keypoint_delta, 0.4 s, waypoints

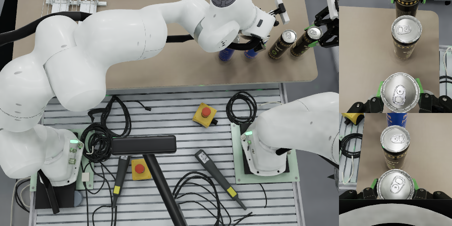R 499 865 479, -52 85 -3, -7 0 100, 54. L 323 871 472, 53 84 11, 21 0 -98, 52. Camera 992, 1 97 23, 100 -1 0

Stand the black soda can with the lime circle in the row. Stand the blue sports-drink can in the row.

R501511500497500539502501460 L501510501492500540508500463
